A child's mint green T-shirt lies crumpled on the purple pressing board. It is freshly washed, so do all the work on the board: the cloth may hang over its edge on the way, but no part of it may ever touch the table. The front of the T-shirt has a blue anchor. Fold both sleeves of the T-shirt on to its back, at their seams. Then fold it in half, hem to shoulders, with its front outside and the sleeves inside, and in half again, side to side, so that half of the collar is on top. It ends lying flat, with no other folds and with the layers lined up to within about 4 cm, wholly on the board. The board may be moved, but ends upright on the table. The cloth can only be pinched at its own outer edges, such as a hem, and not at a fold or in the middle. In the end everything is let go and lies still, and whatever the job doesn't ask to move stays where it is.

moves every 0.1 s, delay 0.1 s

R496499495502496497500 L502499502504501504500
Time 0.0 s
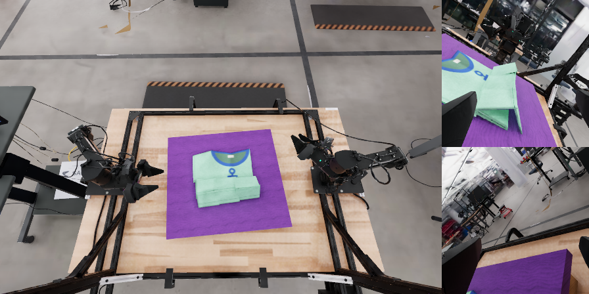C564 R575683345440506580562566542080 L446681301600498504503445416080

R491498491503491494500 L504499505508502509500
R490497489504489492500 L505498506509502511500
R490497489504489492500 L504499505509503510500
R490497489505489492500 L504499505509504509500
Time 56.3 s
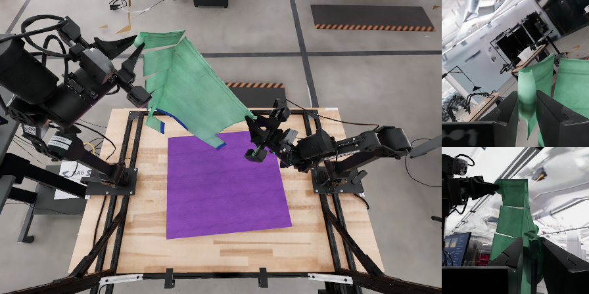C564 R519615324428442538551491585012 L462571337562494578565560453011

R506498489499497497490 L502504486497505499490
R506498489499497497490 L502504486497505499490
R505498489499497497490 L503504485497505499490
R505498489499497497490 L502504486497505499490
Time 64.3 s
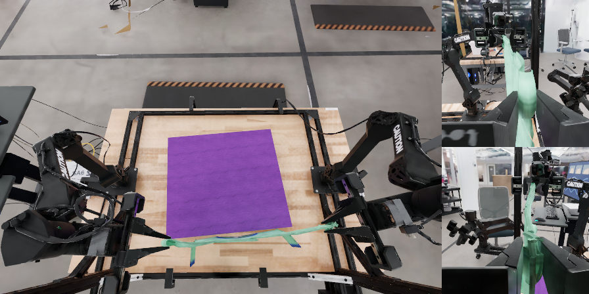C564 R552611256402503479479499598012 L475612250600503496496501400011

R499503513 L499503513
R498502516498501500490 L499503515499499500490
R498502514 L499503515
R499503514 L499502515498499499490
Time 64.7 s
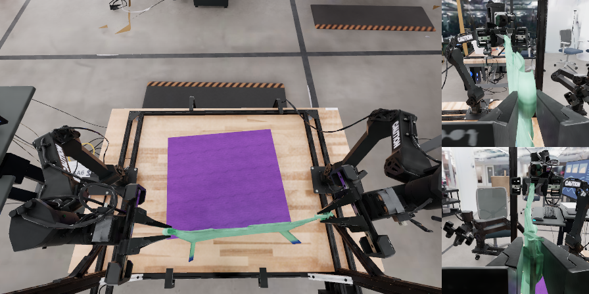C564 R551612262402502480480502598012 L475613256600503497497500400011

R499502515499501499490 L499502514
R498502515 L498502515
R498503515499501500490 L499504514499499501490
R499501509 L500503509
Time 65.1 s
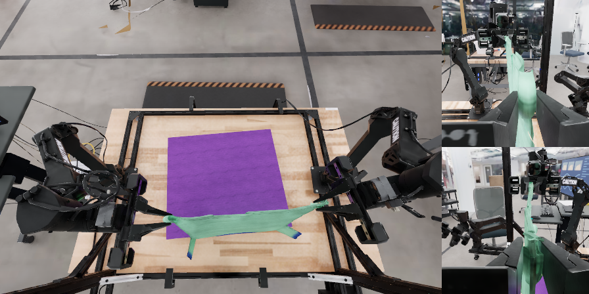C564 R550613268402503482482503598012 L474613262600502498498498400011

R499503508499501500490 L499503509
R500504511 L499505511499500500490
R499505514 L499506514498500500490
R499505514499501499490 L499505514
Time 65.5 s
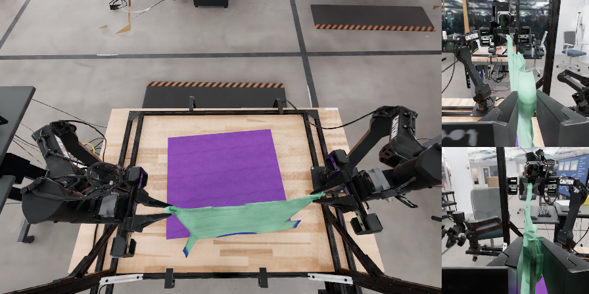C564 R550614272402502482482504598012 L474615266600503499499496400011

R499505514498501499490 L499504514498499499490
R499505514 L499505514
R498505514498501500490 L499505514499499500490
R498505514 L499505514499499500490
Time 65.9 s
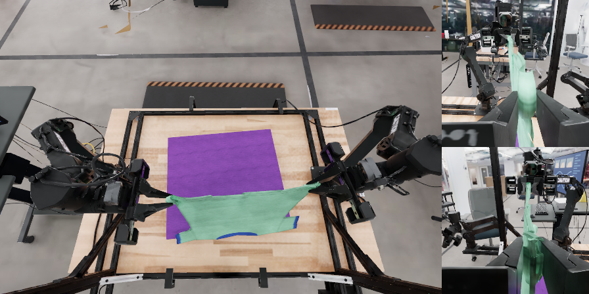C564 R550616278401503483484507598012 L474617271600502500500494400011

R499503509 L499504508
R500503508 L500505508499499500490
R499506511499501500490 L499506511
R499507513498501500490 L499507514498499500490
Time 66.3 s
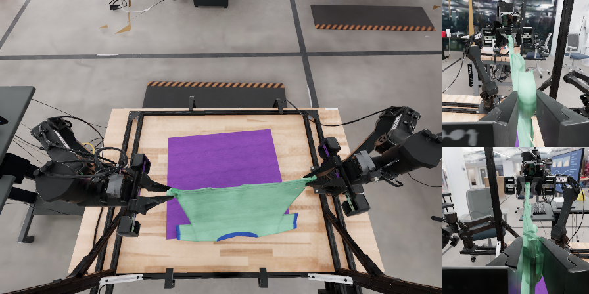C564 R549618282401503484485508599012 L473619276600502501501493400011

R498508513498501499490 L499508513
R499506513498501500490 L499509512498499501490
R499507513498501500490 L500508512
R499508513 L500507513498499500490
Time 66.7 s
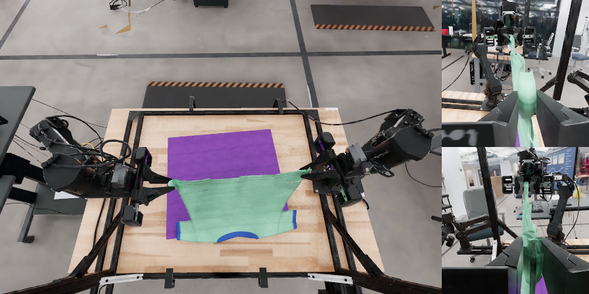C564 R548621288401503486486511598012 L473622282600503503503490401011

R499507514498501499490 L499508513498499500490
R499504507 L499506508
R499504507 L500505508
R499506511499501500490 L500507511499500500490
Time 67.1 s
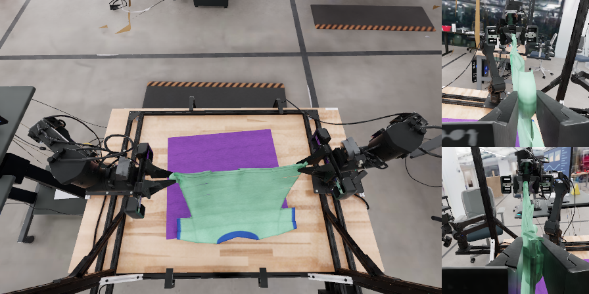C564 R548623292401504487487513598012 L472624285600503503503488401011

R499508513 L499508513498499500490
R499508512498500500490 L499508512
R498507513497501500490 L499508512498499500490
R498507512 L500508513
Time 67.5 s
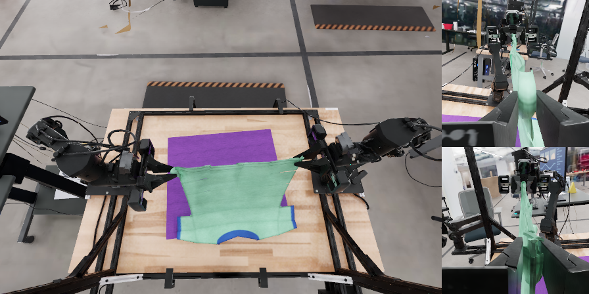C564 R547627298401504488489516598012 L472627291600503505505485401011

R499507513498501500490 L499509513498499500490
R499508513 L499508514
R499505507 L499504508
R499505508499501500490 L500505508498499500490
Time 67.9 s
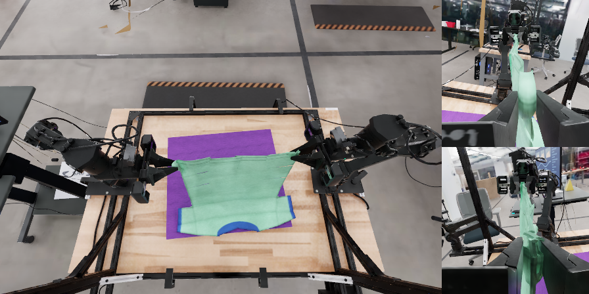C564 R547629302401503489489518598012 L472630296600503505506483402011

R499506510498501500490 L499507509
R498509513 L499509514498499500490
R499508513498501499490 L499508512498500500490
R499508512 L499509513498499501490
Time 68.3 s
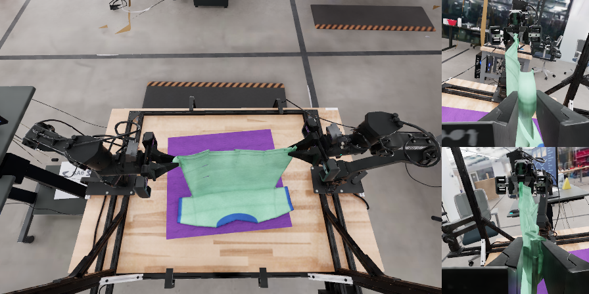C564 R547632307401504490491521597012 L471633301600503507507480402011

R499509512498501499490 L499509512
R498509513498501499490 L499508512498499500490
R499507512498501500490 L500510512
R499505508 L500505508
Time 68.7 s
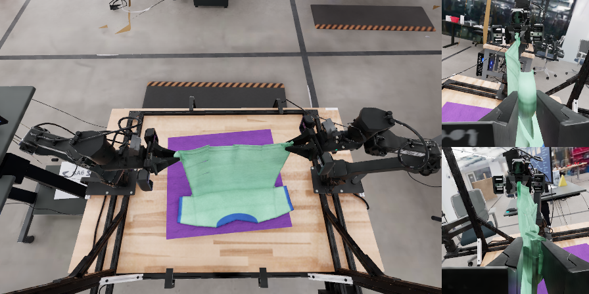C564 R546635312400504491492524597012 L471636305600504508508478403011

R499506508499501500490 L500506507499499500490
R499507510498501500490 L499508509498499500490
R499510512498501499490 L499511512498498501490
R499509511498501499490 L499510511
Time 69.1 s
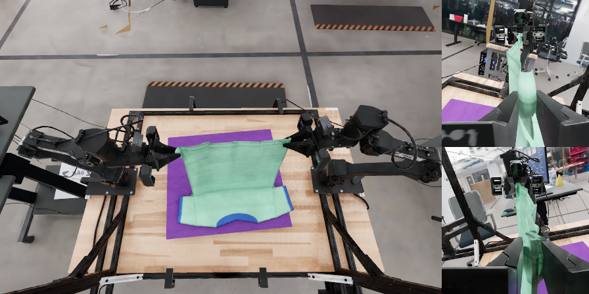C564 R546638316400504492494527596012 L471639309599504509510476403011

R499509511498502499490 L499510511498499500490
R498510511 L499510512498499500490
R499510512498501500490 L500510512497498500490
R499509512498501500490 L500511511
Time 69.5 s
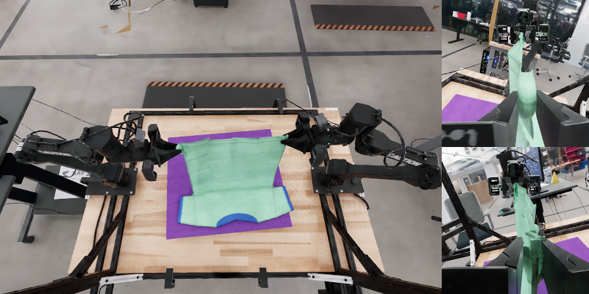C564 R546641320400504494496529596012 L470642314599505511512473404011

R499506507 L499506506
R499506507499501499490 L499506507499499500490
R498509509498502499490 L500509509498499501490
R498511512498502499490 L500511512498498501490
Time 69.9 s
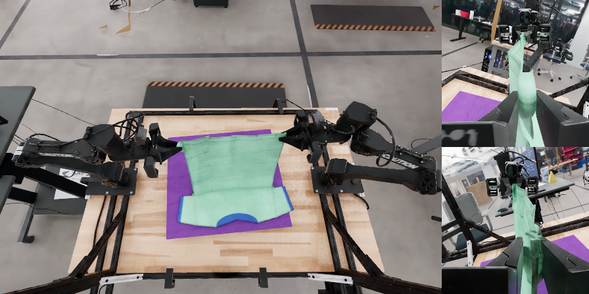C564 R545644324400505496498531595012 L470645317599506513514471405011

R499511511498502499490 L499511510
R499510511 L499510511498498500490
R498511511498501499490 L499511511498498500490
R498511512498502499490 L499511511498498500490
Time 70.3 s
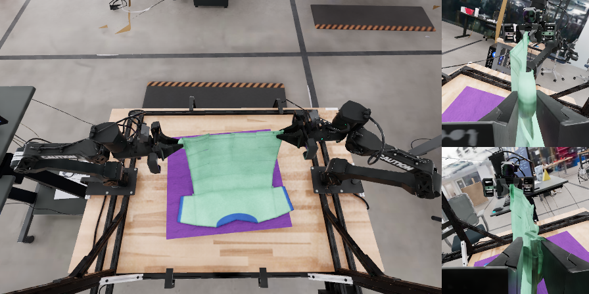C564 R545648328400506498500533594012 L470650321599507515516468407011

R499511510 L499511511498498501490
R499507507499501499490 L500506507
R499507507498501499490 L500507506498499500490
R499508508498502499490 L500510508
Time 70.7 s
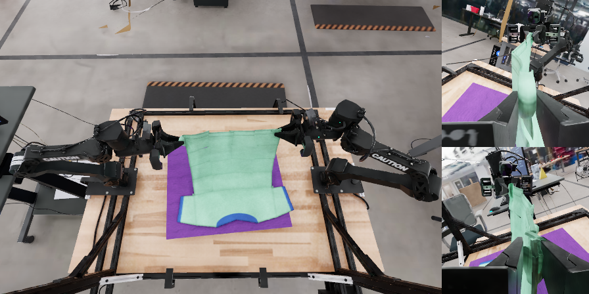C564 R545652332400507500503535593012 L469653325598507517519466408011

R499511511498503499490 L499512511498498501490
R499511511498502499490 L499512511498498501490
R498512511497502499490 L499512510497498501490
R498511511497502499490 L500512511497498501490
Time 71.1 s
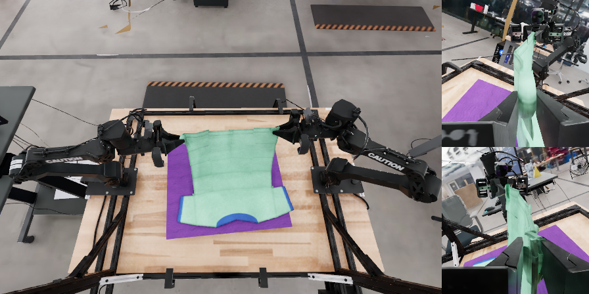C564 R545656336400508503505538592012 L469657329598508519521464409011

R498512511497502499490 L500512510497498501490
R499511512498502499490 L500511511498498501490
R499507507 L500508507
R499507506499502499490 L500508506498499501490
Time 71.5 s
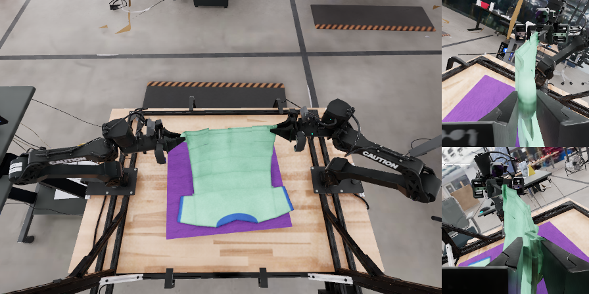C564 R544660340401509505508540591012 L469661333597510522524461411011

R499510508498502499490 L499511508497498501490
R499513510497503498490 L499513510497497501490
R499513511496503498490 L500512510497497501490
R499511510497503498490 L500512509497498501490
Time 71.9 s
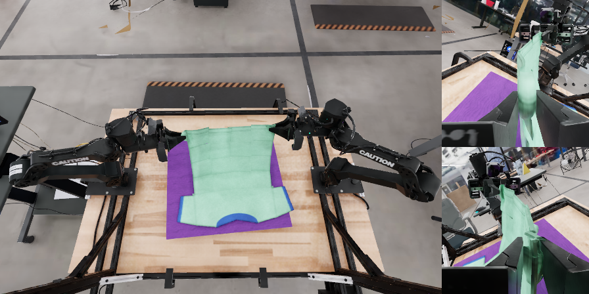C564 R544664343401511507512543589012 L468665336596512524527458413011

R499512511497503498490 L499513510496497501490
R499511510497503499490 L499513510496498501490
R499512511497503499490 L499513510497498501490
R499508507 L500507507
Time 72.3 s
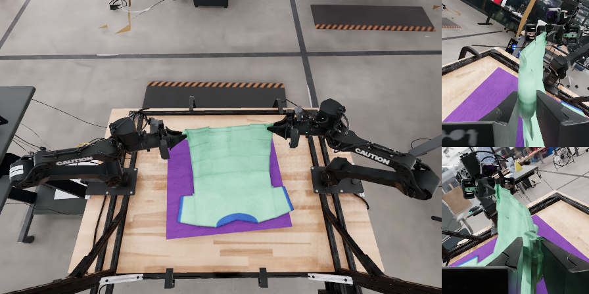C564 R544668347401513511516547587012 L468670340595514527530454416011

R499507506498501499490 L500508506497498501490
R499510507497502498490 L499511508496497502490
R499513510496503497490 L499513510496497502490
R499513510496504497490 L500513509496497502490
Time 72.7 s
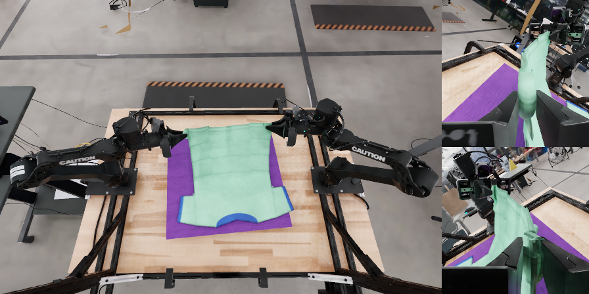C564 R543672349402516512519549585012 L467673343594517529534452419011

R499512510496504498490 L500513509495497502490
R499512510496503498490 L499512509495497501490
R499513510496503498490 L499513509496497501490
R499510507497502498490 L500510508497497501490
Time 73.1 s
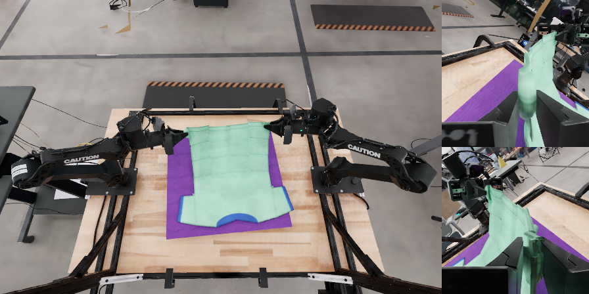C564 R543677353403520516525553581012 L467678347592521532538448424011

R500510508496503497490 L499511507496497502490
R500511509495504497490 L499512508494497503490
R499512510494504496490 L499513509493496503490
R499514509493504496490 L500513509493496503490
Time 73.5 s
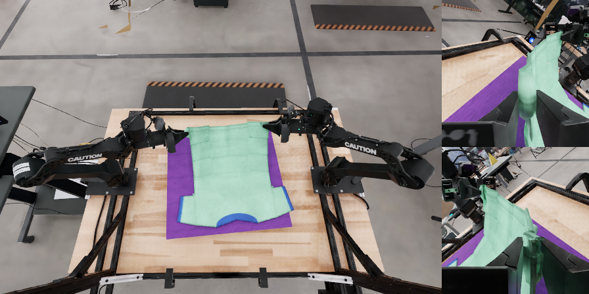C564 R543682357405526519531558575012 L467683350590527535544443431011

R499513509494504496490 L500513509493496502490
R500509506496503497490 L500509506496498502490
R499508506495503497490 L499508505495497502490
R499510507494504496490 L499511506493496503490
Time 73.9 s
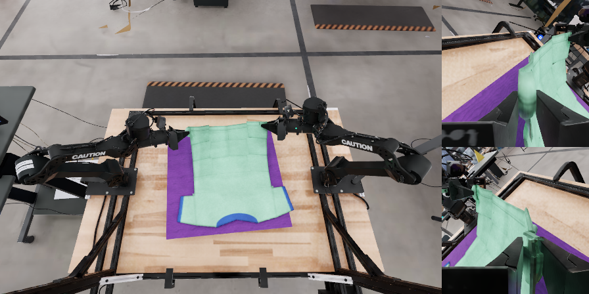C564 R543685359407531521536560571012 L467686352588531536548440436011

R499512508493505495490 L499513507492496504490
R500511508493504495490 L500511507492496503490
R500507505495503497490 L500507505494497502490
R500506505495503497490 L500507504494498502490
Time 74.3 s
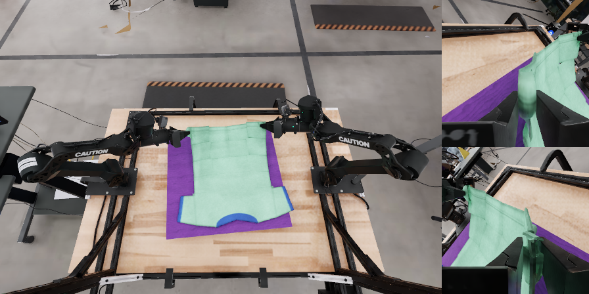C564 R543689361411538523544564563012 L466691354584539537554436445011

R500508505495503497490 L500508504494498503490
R499508505494503496490 L500508504494497503490
R500508504495503497490 L499508504494497502490
R500507504495503497490 L499507503495498502490
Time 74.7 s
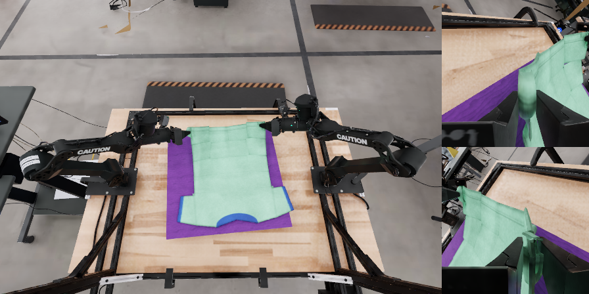C564 R543692363413544523549566557012 L466693356581545537558434452011

R500507503496502497490 L499506504496498502490
R500504503497502498490 L500505503496498502490
R500504503497502498490 L500505502496498502490
R500504502497502498490 L500504502497498501490
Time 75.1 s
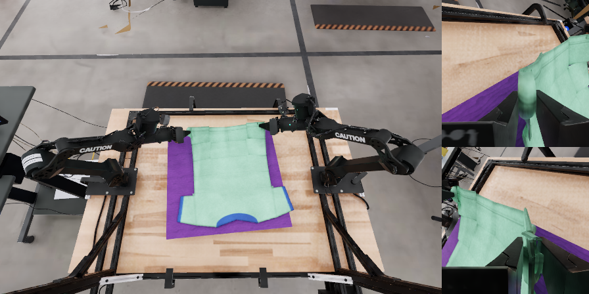C564 R543694364416548524553567552012 L466695357579549537561433458011

R500504503497502498490 L500504503497498501490
R500504502497501498490 L499504502497498501490
R499503502498501498490 L499504502497499502490
R500503502498501498490 L500503502
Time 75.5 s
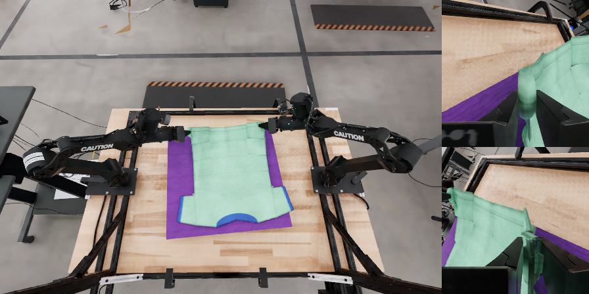C564 R542696365417551523555568549012 L466697358577552537563433462011

R500504502 L500504501498499501490
R500503503498502499490 L500504500
R500503502 L500503502498499501490
R500502502498501499490 L499503501
